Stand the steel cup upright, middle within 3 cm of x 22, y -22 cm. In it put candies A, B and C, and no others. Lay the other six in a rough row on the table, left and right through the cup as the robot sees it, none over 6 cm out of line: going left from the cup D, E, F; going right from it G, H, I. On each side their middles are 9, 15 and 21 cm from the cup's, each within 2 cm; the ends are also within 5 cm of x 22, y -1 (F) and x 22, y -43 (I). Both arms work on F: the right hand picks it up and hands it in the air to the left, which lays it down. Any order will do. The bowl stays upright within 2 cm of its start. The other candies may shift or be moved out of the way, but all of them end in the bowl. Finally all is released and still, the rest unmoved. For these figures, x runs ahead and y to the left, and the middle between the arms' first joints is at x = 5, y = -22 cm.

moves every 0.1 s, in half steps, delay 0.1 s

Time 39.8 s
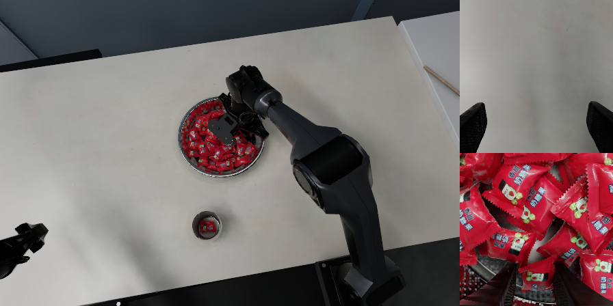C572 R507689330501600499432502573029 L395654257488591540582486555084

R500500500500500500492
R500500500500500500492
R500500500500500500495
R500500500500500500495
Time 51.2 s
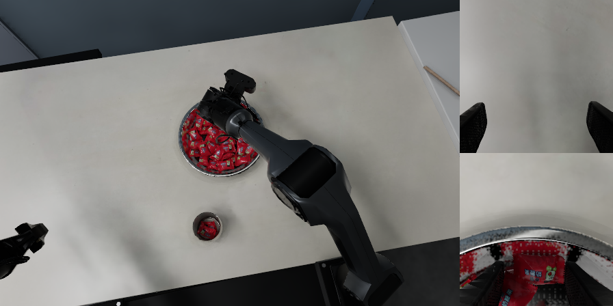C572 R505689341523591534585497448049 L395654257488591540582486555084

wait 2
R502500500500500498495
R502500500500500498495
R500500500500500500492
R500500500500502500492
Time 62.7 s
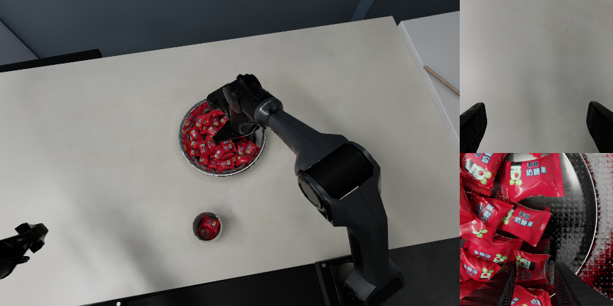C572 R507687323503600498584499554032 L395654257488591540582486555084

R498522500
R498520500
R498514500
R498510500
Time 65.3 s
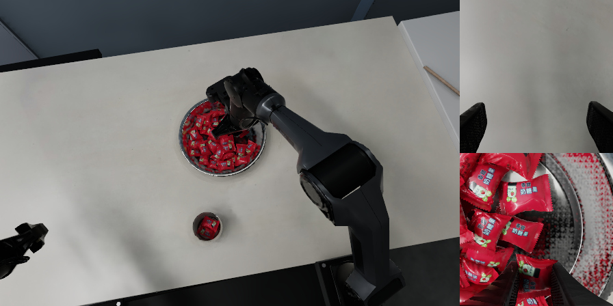C572 R506681327499600502584499554025 L395654257488591540582486555084

R536446448506506503500
R544482432500508500500
R547504426498510500500
R545510428500510500500
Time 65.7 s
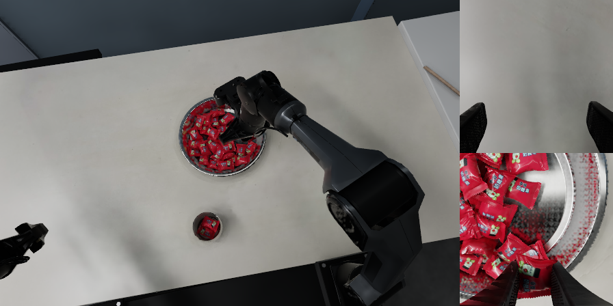C572 R512673318498600504585499552025 L395654257488591540582486555084

R540510429500510500500
R538510429500508500500
R527506451502506500500
R527506449502506500500
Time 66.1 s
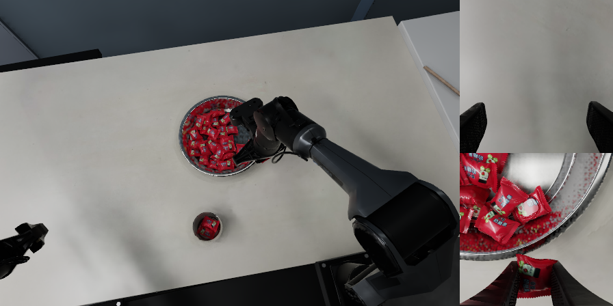C572 R520675306500600502588499548025 L395654257488591540582486555084

R530508444502508500500
R538512431500508500500
R528508447500506500500
R528508447500506500500
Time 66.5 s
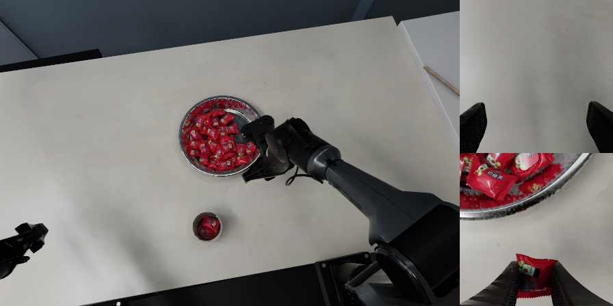C572 R525677295500600501589499545025 L395654257488591540582486555084

R530510442500508500500
R538514431498508500500
R528510447500506500500
R527514449500506500500
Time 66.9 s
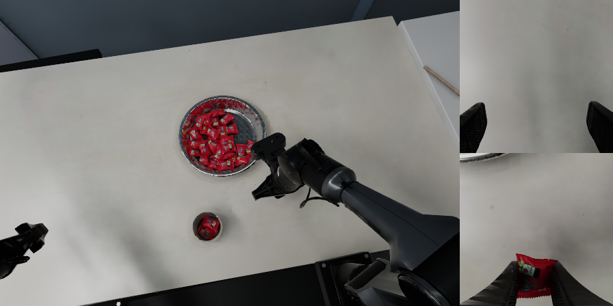C572 R531679285501600500590499543025 L395654257488591540582486555084

R525518449500508500500
R528522447500508500500
R522518459500506500500
R511522477
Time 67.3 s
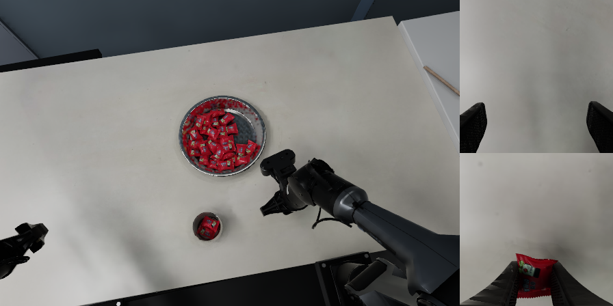C572 R535682277502600499591499540025 L395654257488591540582486555084

R506526489
R503530494
R503530492
R503526492
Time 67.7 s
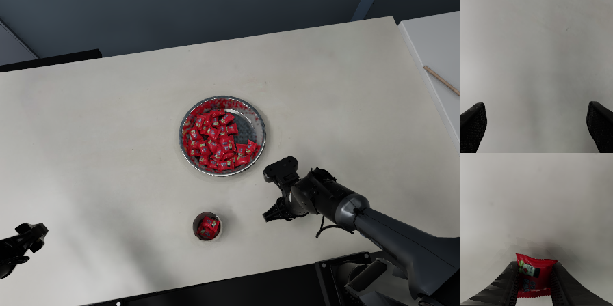C572 R536685275501600500592499540025 L395654257488591540582486555084

R503522494
R503522494
R503522494
R503520492
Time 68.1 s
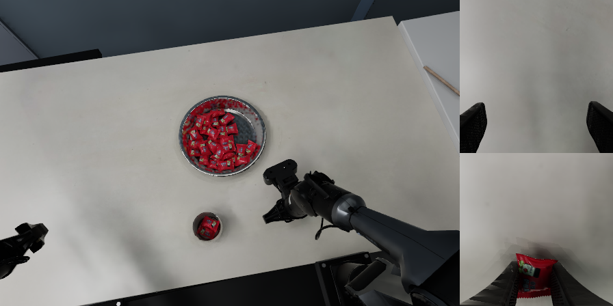C572 R536688274501600500592499540025 L395654257488591540582486555084

R503514494
R503510494
R503506496
R503506496
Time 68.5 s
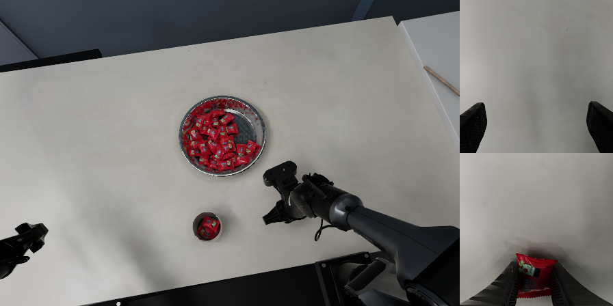C572 R536690274501600500592499540025 L395654257488591540582486555084

R503504496
R503504496
R503504496
R503504496
R500502498
hold
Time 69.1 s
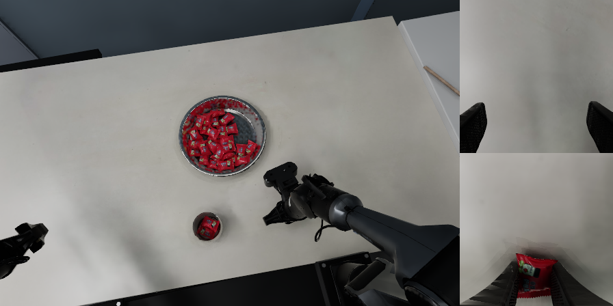C572 R537691273501600499592499539025 L395654257488591540582486555084

hold
hold
R500498500500502500533
R500496500500502500533
R497466506500502500522
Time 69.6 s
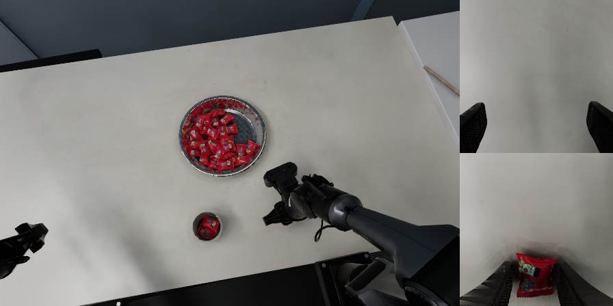C572 R537691273501600499592499539045 L395654257488591540582486555084

R493436509500500500505
R475432531500502500500
R463446547500504500500
R466466544
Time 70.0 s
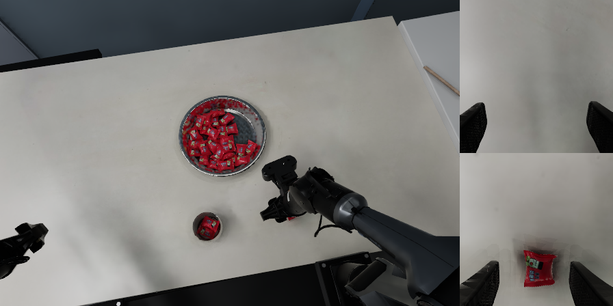C572 R535684275500600500593500538057 L395654257488591540582486555084

R463480547500504500500
R458488553498506498500
R453490560498506498500
R450490566500506500500
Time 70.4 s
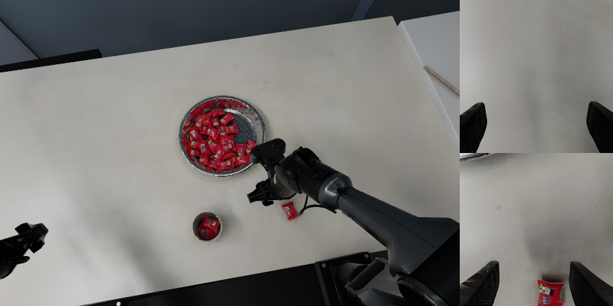C572 R527680285499600501594500534057 L395654257488591540582486555084

R450490566500506500500
R451490564
R451490564500506498500
R449490563500506498500
